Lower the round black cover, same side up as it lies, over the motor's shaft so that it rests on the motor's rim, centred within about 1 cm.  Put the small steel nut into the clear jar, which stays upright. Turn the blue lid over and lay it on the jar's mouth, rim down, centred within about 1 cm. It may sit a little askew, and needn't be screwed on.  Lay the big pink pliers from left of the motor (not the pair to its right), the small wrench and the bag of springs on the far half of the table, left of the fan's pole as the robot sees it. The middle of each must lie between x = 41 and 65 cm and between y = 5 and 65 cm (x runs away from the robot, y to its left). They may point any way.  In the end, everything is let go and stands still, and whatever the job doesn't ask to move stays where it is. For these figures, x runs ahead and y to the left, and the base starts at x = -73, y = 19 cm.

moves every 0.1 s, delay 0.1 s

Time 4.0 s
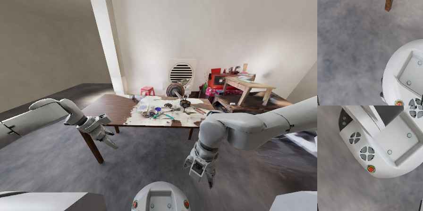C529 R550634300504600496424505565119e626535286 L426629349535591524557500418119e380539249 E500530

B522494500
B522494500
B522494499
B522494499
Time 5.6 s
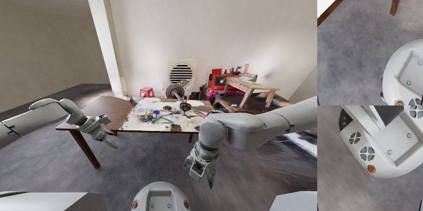C530 R552636302504600496424506565119e627538289 L428631351535591524557500418119e381542252 E500530

B522494499
B522494499
B522494499
B522494499
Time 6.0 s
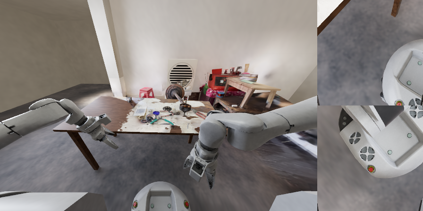C530 R548635302504600496425506566119e624536288 L425630352535591524556500417119e378540253 E500530

B522494499
B522494499
B522494499
B522495499
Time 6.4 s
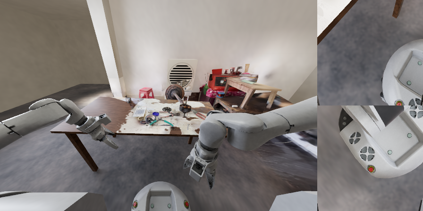C530 R548639303504600496425506565119e624540289 L424633352535591524557500418119e378544253 E500530

B521495499
B521495499
B521494499
B522494499
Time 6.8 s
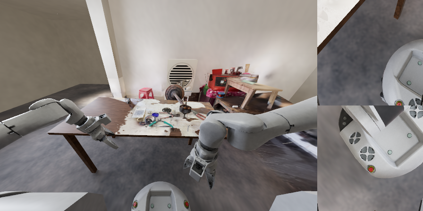C530 R547631300504600496424506565119e623532286 L423626349535591524557500418119e377537249 E500530

B522494499
B522494499
B522494499
B522494499
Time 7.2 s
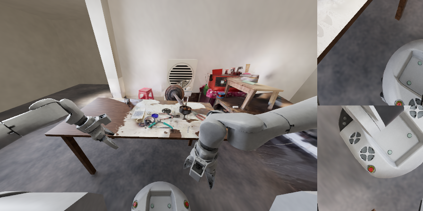C530 R550636303504600496425506565119e625537289 L426630352535591524556500417119e379541253 E500530

B522494499
B522494499
B522494499
B522494499
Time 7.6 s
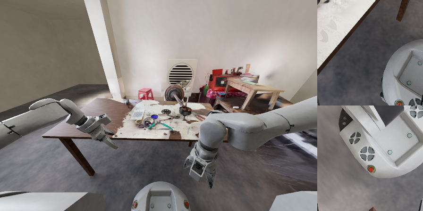C530 R550635302504600496425506566119e626536288 L426630353535591524556500417119e379541253 E500530

B522494499
B522494499
B522494499
B522495499
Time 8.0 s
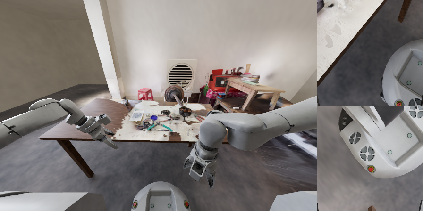C530 R549632304504600496425506565119e625533291 L425626354535591524556500417119e379537255 E500530

B521495499
B521495499
B521494498
B522494499
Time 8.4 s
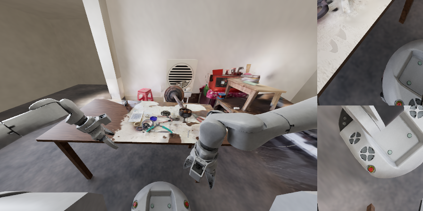C529 R551636304504600496425506565119e626537290 L427630353535591524557500418119e380541254 E500530

B522494499
B522494499
B522494499
B522494499
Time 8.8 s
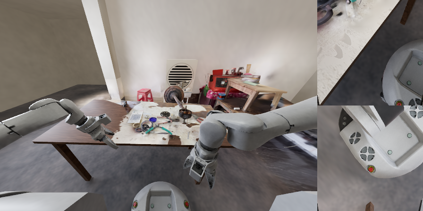C530 R550636303504600496425506565119e625537289 L426631353535591524557500417119e379541253 E500530

B522494499
B522494499
B522494499
B522494499
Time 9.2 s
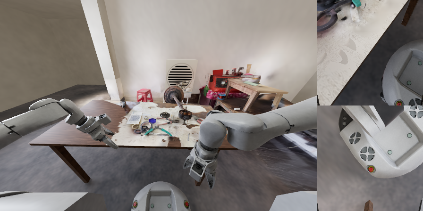C530 R549635304504600496425506565119e624537290 L425630353535591524557500418119e378541254 E500530

B522494499
B522494499
B522495499
B522495499
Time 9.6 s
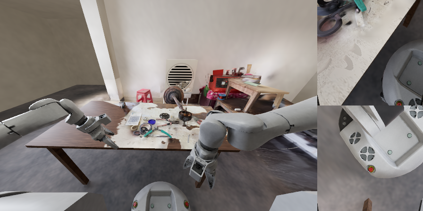C530 R549636303504600496425506565119e624537290 L425631353535591524557500418119e378541254 E500530

B522495498
B522494498
B522494499
B522494499
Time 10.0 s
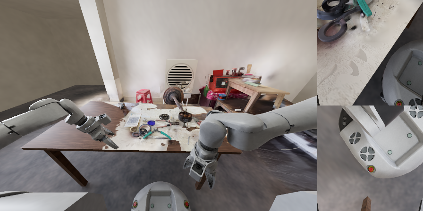C530 R551636304504600496425506565119e626537290 L426631353535591524557500418119e380541254 E500530

B521494499
B521494499
B521494499
B522494499
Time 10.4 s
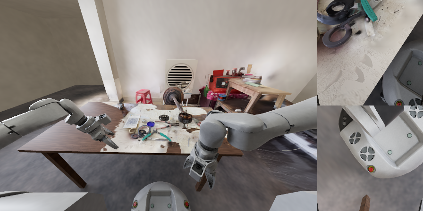C530 R554633302504600496425506566119e629534288 L430627351535591524556500417119e383538252 E500530

B522494499
B522494499
B522494499
B522494499
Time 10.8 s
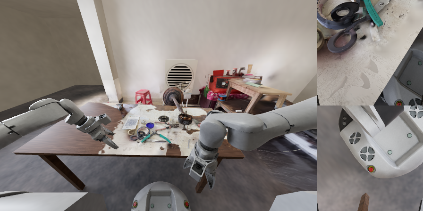C531 R552638301504600496425506565119e628539288 L428633351535591524557500418119e381544251 E500530

B522494499
B522495499
B522495499
B522495499
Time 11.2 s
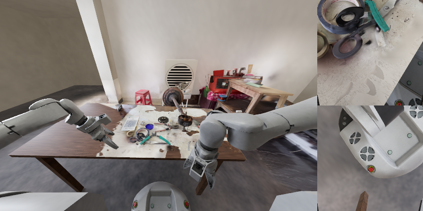C530 R547638307504600496425506566119e622539293 L423632357535591524556500417119e376543258 E500530

B522494499
B522494499
B522494499
B522494499
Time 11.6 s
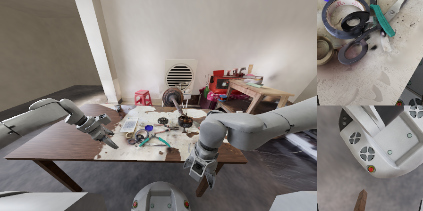C530 R550635303504600496425506566119e625537289 L426630353535591524556500417119e379541254 E500530

B522494499
B522494499
B522494499
B522494499
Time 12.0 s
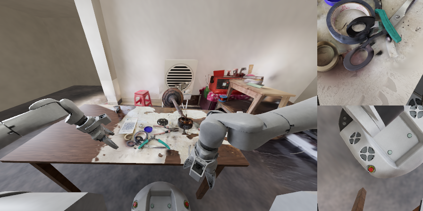C530 R546633306504600496425506566119e621534292 L422628357535591524556500417119e375538258 E500530

B522494498
B521494499
B521494499
B521494499
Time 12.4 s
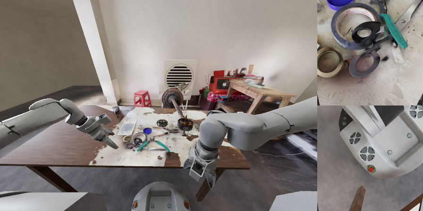C530 R551637307504600496424506565119e627538294 L427632356535591524557500418119e381542257 E500530

B522495499
B522495499
B522495499
B522494499
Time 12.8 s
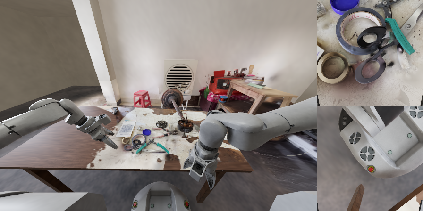C530 R550635305504600496424506565119e626536292 L426630354535591524557500418119e380540254 E500530

B522494499
B522494499
B522494499
B522494499
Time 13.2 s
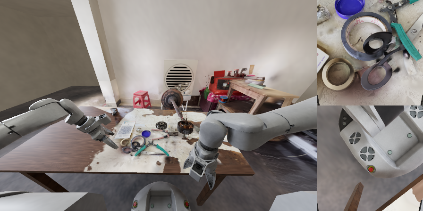C530 R549636302504600496424506565119e625537289 L425631352535591524557500418119e378541252 E500530

B522494498
B522494499
B522494499
B522494499
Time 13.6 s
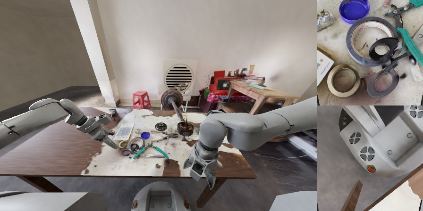C529 R549634303504600496425506566119e624535289 L425629353535591524556500417119e378539254 E500530

B522494499
B522495499
B522495499
B522495499
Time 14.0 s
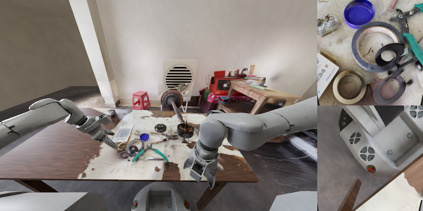C530 R551636304504600496425506566119e626537291 L427631355535591524556500417119e380541255 E500530

B522494499
B521494499
B521494498
B522494499
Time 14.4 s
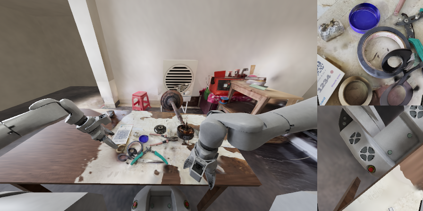C530 R553637301504600496425506565119e628538288 L429631351535591524556500417119e382542252 E500530

B522494499
B522494499
B522494499
B522494499
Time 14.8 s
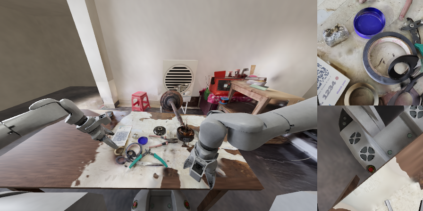C530 R545637303504600496424506565119e620538290 L420631352535591524557500418119e374542253 E500530

B522494499
B522494499
B522495499
B522495499
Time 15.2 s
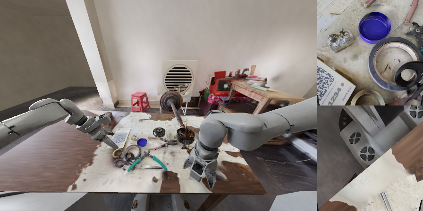C530 R548635302504600496425506566119e623536288 L424629354536591523555500417119e376540255 E500530

B522495498
B522494499
B522494499
B522494499
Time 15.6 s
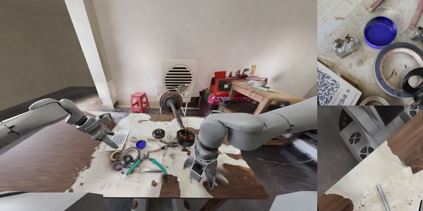C531 R551637303504600496425506565119e627538289 L427632353535591524556500417119e380543253 E500530

B522494499
B522494499
B521494499
B521494499
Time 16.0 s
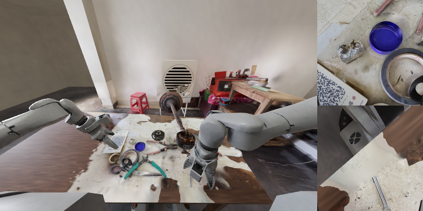C531 R546636302504600496424506565119e622537288 L422630351535591524557500418119e376541251 E500530

B521494499
B522494499
B522494499
B522495499
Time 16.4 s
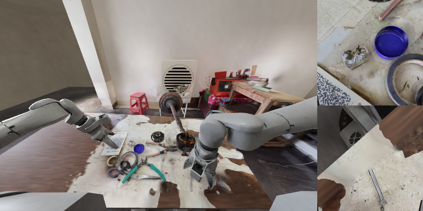C530 R547640306504600496425506566119e623541291 L424635356535591524556500417119e376545257 E500530

B517496499
B512497499
B508497499
B505498499
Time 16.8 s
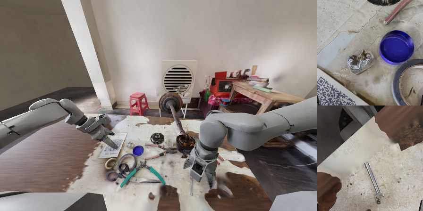C530 R551639300504600496424506564119e627540288 L427634348535591524558500418119e381544248 E500530

hold
hold
hold
hold
R500508500500495500476
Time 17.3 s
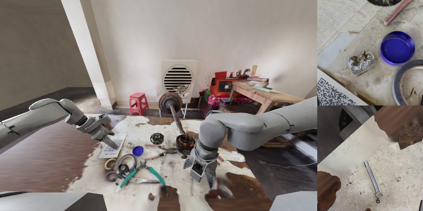C530 R551639300504600496424506564119e627540287 L426634348535591524558500418119e381544248 E500530

R500516500500490501476
R499534501500482503460
R498549499500475504460e503497495
R500551497500481503460e497497506
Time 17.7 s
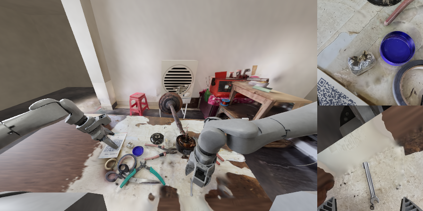C530 R551650300502600496412503548066e628541285 L426634348535591524558500418119e381544248 E500530

R499542507502488502467
R500530504501494500479
R501521497499498499495
R500511497
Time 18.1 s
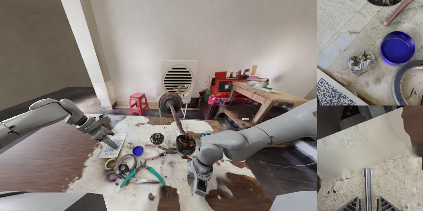C530 R551665301500600497406501534020e627542288 L426634348535591524558500418119e381544248 E500530

R499504499
hold
R499501502
R499501502
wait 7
R500504502500499500495
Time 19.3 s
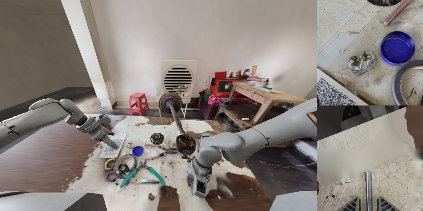C530 R551667300501600496406502534020e626543289 L426634348535591524558500418119e381544248 E500530

R500509504500498500495
R500509501
R500507498
R500505498
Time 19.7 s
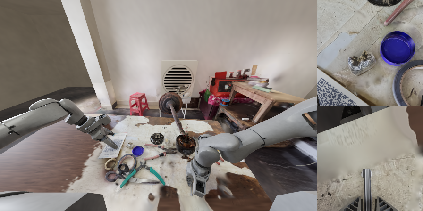C530 R551669302501600497406502533015e625544290 L426634348535591524558500418119e381544248 E500530

R500503498e498495505
R500502498e498494504
R500500500500500500500 B500500500
R500500500
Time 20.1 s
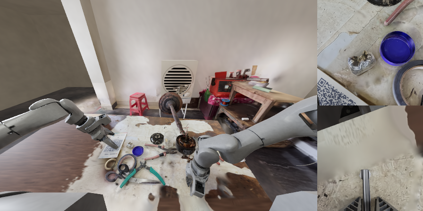C530 R550670302500600498405501532015e624544291 L426634348535590524558500418119e381544248 E500530

R501502497
R501502497
R501501497
R501500498
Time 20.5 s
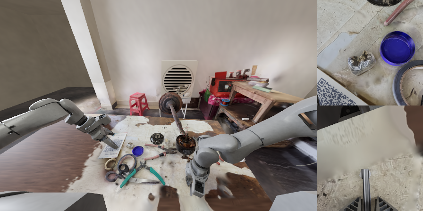C530 R550670302500600498405501532015e624544291 L426634348535590524558500418119e381544248 E500530

R501500498
R502498497
R504495495
R505494495
R505495495498500499500
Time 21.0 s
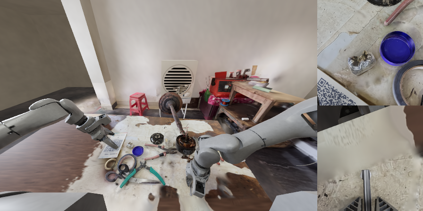C530 R550669302500600498405500533015e625544290 L426634348535590524558500418119e381544248 E500530

R504497496e500493502
R503498497e500494502
R502499498
R502500497
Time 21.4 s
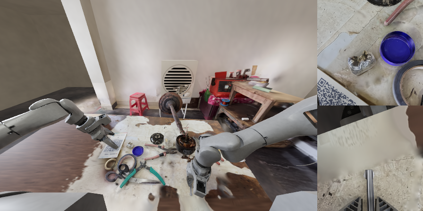C530 R550668301500600497405501532015e625542290 L426634348535590524558500418119e381544248 E500530

R502500496
R502500496
R501500498
hold
hold
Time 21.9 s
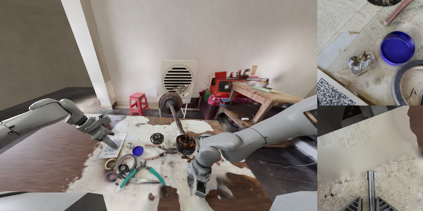C530 R551668301500600496405502532015e625542290 L426634348535590524558500418119e381544248 E500530

hold
R499504500
R497508501
R497507500
R498504500
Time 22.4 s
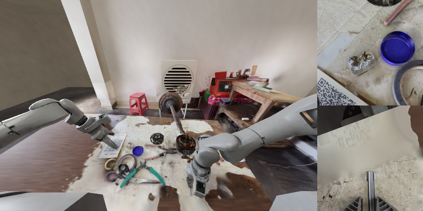C530 R551670301501600496405502532015e624543291 L426634348535590524558500418119e381544248 E500530

R499502501
R499501501
R499501501501500501495
R499501501501500501495
R500501501500500500495e499498503
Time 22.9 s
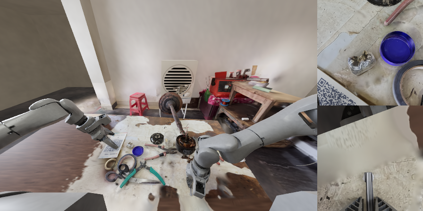C530 R550670301500600496405501532011e624543291 L426634348535590524558500418119e381544248 E500530

R500501500500500500495e498498503
R500501500500500500495
R501500499500500500495
R501500499500500500506
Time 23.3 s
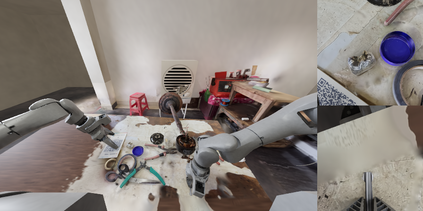C530 R550670302500600497405501532009e624543292 L426634348535590524558500418119e381544248 E500530

hold
hold
hold
hold
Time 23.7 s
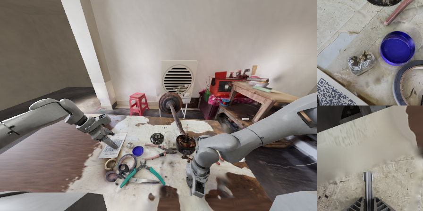C530 R550670302500600497405501532009e624542292 L426634348535590524558500418119e381544248 E500530

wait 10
R500492499
R499485499
R495472506500501500500
R489464513501502501500
R476472531503503503500
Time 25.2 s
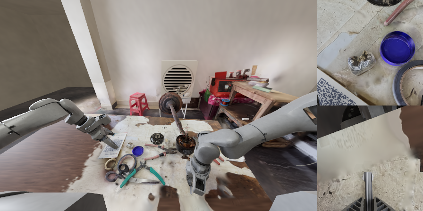C530 R549665301500600495406502533009e624540292 L426634348535590524558500418119e381544248 E500530

R466484543503505503500e479493529
R459492551504507504500e470498535
R455495554504507504500
R455496554504507504500
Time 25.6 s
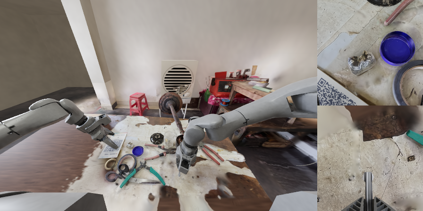C530 R534656320495600500409495541009e615538302 L426634348535590524558500418119e381544248 E500530

R455497553504507504500
R456498552503507504500
R455498554503507505500
R459499556504508506500
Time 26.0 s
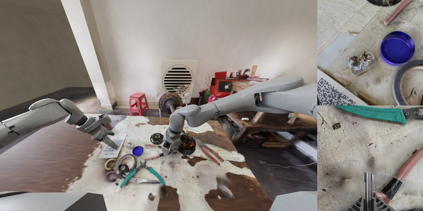C530 R515654343489599507415487551009e602542312 L426634348535590524558500418119e381544248 E500530

R463500558504509506500
R471502562504510506500
R475504565505511506500
R483506566505512507500
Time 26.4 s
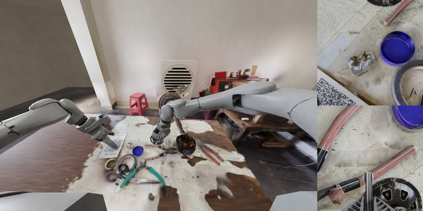C530 R502653370482597516424476561009e589547317 L426634348535590524558500418119e381544248 E500530

R488507566505512508500e477525499
R494508566505512508500e475526497
R497511565506512507500
R497512554505510505500
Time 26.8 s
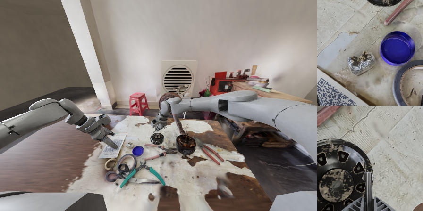C530 R497655398475593527440463571009e579556317 L426634348535590524558500418119e381544248 E500530

R496513542504508504500
R496522522502504503500
R497532507
R497527500
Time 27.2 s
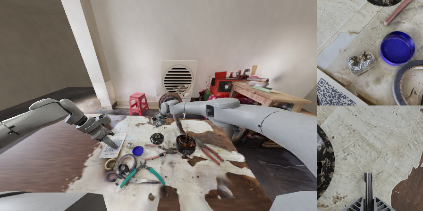C530 R496662413473590534450457575009e567562315 L426634348535590524558500418119e381544248 E500530

R498519499
R500510499500499499514
R501504499500499499512
R501502500501500499507
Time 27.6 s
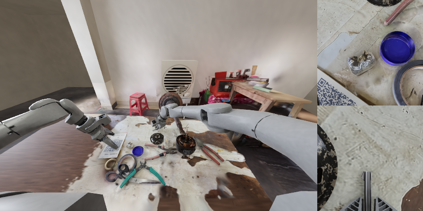C530 R495668413473590533450457575016e562566313 L426634348535590524558500418119e381544248 E500530

R502502500
R502502500
R503501500
R502501500
